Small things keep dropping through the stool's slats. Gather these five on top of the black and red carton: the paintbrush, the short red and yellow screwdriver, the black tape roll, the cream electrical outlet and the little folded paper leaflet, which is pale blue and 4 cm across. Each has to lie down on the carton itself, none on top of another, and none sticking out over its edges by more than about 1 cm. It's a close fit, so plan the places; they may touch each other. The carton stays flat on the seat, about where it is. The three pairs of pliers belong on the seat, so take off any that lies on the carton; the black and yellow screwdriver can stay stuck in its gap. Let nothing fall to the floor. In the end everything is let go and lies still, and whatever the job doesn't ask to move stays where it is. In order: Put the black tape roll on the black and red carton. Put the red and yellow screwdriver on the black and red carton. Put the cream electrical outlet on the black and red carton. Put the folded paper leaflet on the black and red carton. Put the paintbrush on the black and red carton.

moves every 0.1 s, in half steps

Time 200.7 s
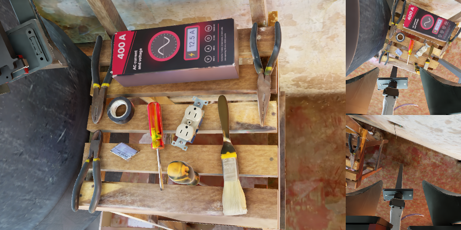C566 R568596339488590542597501526087 L423595301487587547596499527087

L498530505502496501486
L495558511504492502486
L493576510504488502491
L489572504507484505500
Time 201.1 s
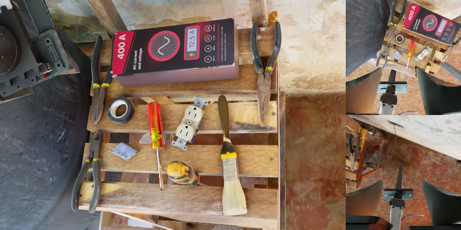C566 R568596339488590542597501526087 L422607304487588546596499530074

L488566503508482506500
L488564503510482507500
L489566506508482506500
L489568506508482506500
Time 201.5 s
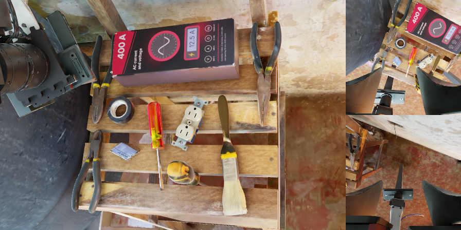C566 R568596339488590542597501526087 L421621306482586547593500537074

L489568506508482506500
L489568506510482507500
L488568508510482507500
L488566508508482508500
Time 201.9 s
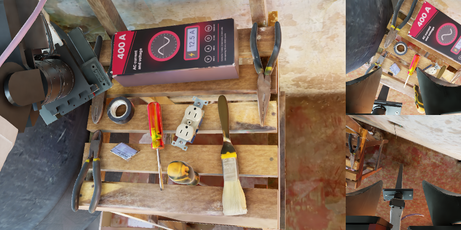C566 R568596339488590542597501526087 L420635308477585548590500543074

L488566508508482508500
L489572510508482508500
L488576508503484508500
L488558501499486506500
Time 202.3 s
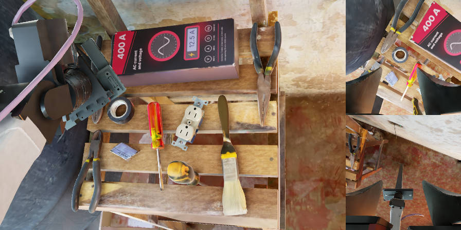C566 R568596339488590542597501526087 L419647310472583549587500549074

L490546502500490504500
L490538507502494505500
L491538505500496504500
L493538501498496504500
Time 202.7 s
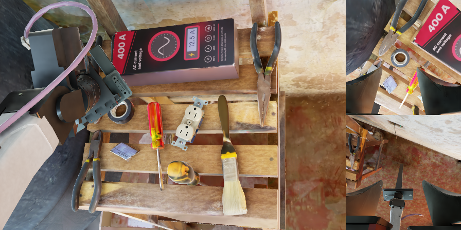C566 R568596339488590542597501526087 L419654311471582549586500551074

L493530501
L493524501
L491520500
L491520500
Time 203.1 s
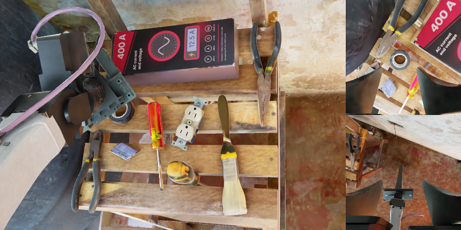C566 R568596339488590542597501526087 L419657311471582549586500551074

L493520501
L493520501
L491514500
L492508499
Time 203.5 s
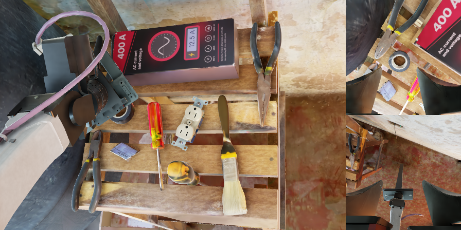C566 R568596339488590542597501526087 L419660311471582548586501551074

L494504499
L493502501
L493502501
L493502501
L494502499
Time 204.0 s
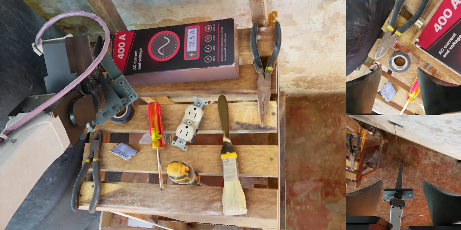C566 R568596339488590542597501526087 L419660311470582549586501551074

L494502499
hold
hold
hold
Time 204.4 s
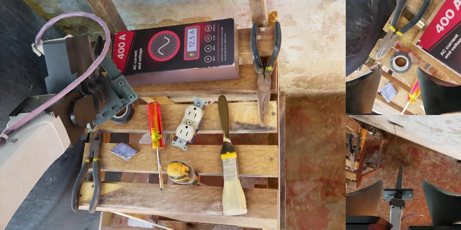C566 R568596339488590542597501526087 L418660311469582549586502552074

hold
L502516501
L502530501
L501538498
L500532496
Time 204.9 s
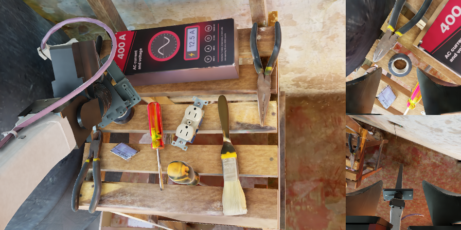C566 R568596339488590542597501526087 L418665312469582549585502552074

L501524498
L502518501
L500518500
L500518500
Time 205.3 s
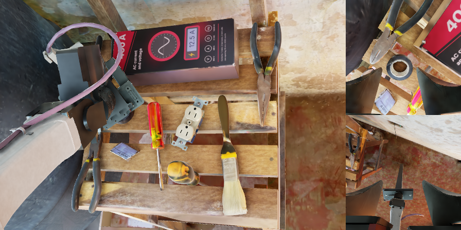C566 R568596339488590542597501526087 L418668312469582549585502552074

L500516500
L501514498
L501508498
hold
